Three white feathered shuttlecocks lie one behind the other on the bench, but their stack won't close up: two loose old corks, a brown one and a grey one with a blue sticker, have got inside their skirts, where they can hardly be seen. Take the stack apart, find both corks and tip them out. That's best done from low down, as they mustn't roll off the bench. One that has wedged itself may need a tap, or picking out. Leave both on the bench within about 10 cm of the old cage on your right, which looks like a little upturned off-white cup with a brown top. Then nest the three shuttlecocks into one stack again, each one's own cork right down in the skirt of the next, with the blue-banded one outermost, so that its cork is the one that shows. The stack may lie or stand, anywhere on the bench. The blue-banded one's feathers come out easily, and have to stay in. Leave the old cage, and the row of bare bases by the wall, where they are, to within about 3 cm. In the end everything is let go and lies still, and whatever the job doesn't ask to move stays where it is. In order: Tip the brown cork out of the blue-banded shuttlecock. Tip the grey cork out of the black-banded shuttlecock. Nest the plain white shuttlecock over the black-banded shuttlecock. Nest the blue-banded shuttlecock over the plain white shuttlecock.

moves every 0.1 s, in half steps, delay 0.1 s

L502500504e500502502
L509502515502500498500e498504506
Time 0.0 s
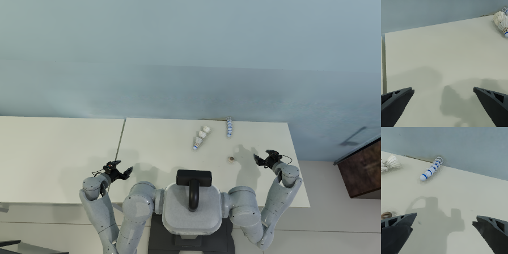C558 R613780375476558578595498531079e586767265 L411784358537559572590497456079e430756246

L522506532506500496500e497508512
L536508547508500493500e495512518
L549510561509502491500e494518525
L559510570511502491500e494520531
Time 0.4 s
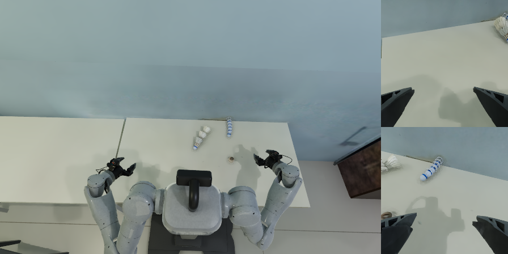C558 R613780375476558578595498531079e586767265 L416785365538555574590497456079e429758248

L572510577511502489500e493522535
L586508582509502487500e491524541
L596508583509502487500e491524545
L608506582509504487500e491524547
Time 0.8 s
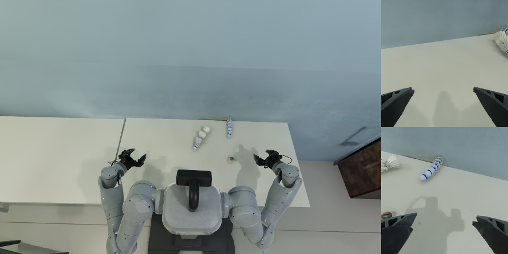C558 R613780375476558578595498531079e586767265 L430787382542546578590493456079e428762256

L618506575507504489500e492522551
L625506569505504490500e492522553
L633508558503504490500e492520555
L634510546501504492500e492518555
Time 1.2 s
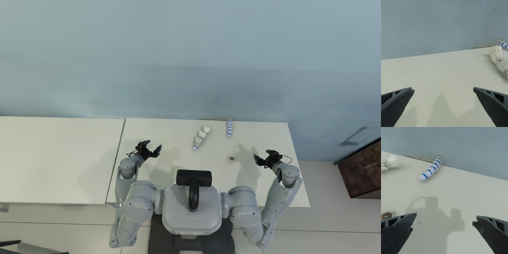C558 R613780375476558578595498531079e586767265 L453788397545539580589489456079e426767266

L635512534500506496500e492514555
L632514520498506498500e492512557
L627518509496506500500e492510555
L618524495494508504500e492506553
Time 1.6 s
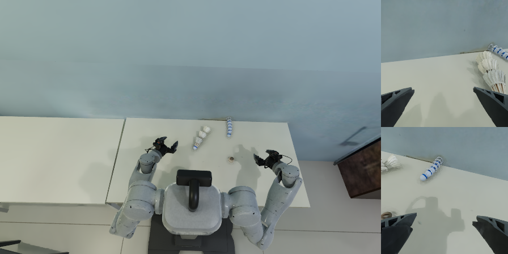C558 R613780375476558578595498531079e586767265 L479791404547538580588487455079e425769276

L607528486495508508500e494504551
L595530477495506510500e493502547
L582532470495506510500e493500543
L570534467495506512500e493498539
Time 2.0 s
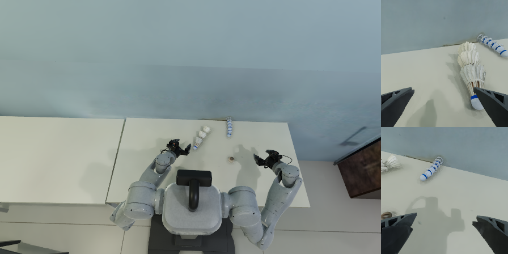C558 R613780375476558578595498531079e586767265 L499796401547544577587490452079e423770286

L556534468495504512500e495498536
L544530469497504512500e494498531
L532528470497504512500e494496525
L522524474497502510500e495496520
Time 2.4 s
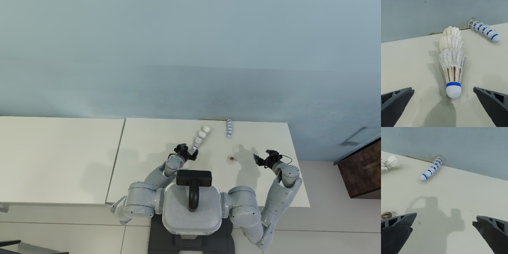C558 R613780375476558578595498531079e586767265 L509803395544550575587496451079e422770292

L515518483499502508500e497498514
L509510489e499498508
L502506496e498498504
hold
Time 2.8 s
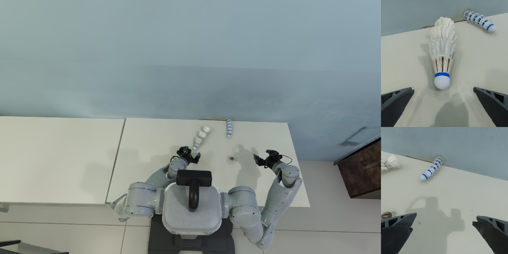C558 R613780375476558578595498531079e586767265 L512806392543553574587500450079e422769295

hold
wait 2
L503500512500500500492
L510500521500500500492
L512500521500500500484
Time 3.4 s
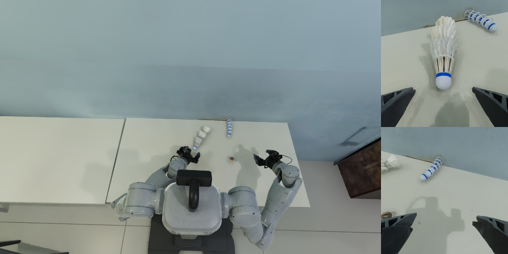C558 R613780375476558578595498531079e586767265 L512806393542553574587500450074e422770296

L511506519500500500484
L513514519500500500484
L516516521500500500484
L513512517500500500487
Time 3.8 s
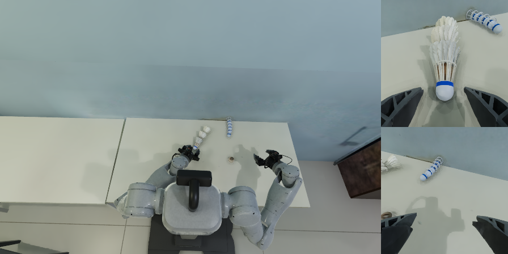C558 R613780375476558578595498531079e586767265 L514808398542553574587500451051e425771299

L509504509500500500484
L504500504500502500484
L502500500500502500484
L500500500500500500484
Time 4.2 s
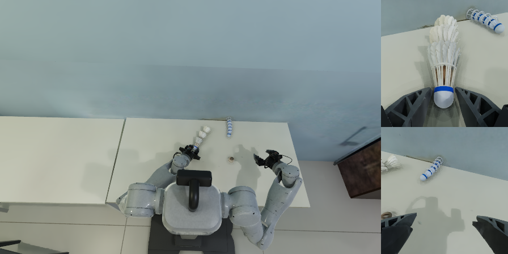C558 R613780375476558578595498531079e586767265 L515809400542553574587500450028e427771301

L500500500500500500485
L502500500500500500487
L500500500500500500492
L500500498500500500492
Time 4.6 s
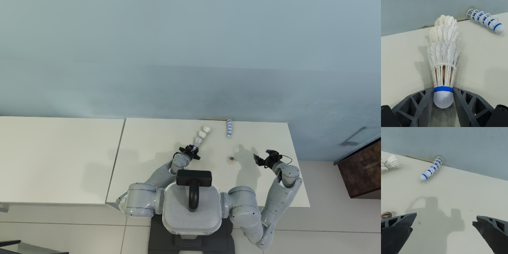C558 R613780375476558578595498531079e586767265 L515809400542553574587500450022e427771301

L502492500490500507492
L502484502479500512490
L498474498477500512490
L493470492477500512490
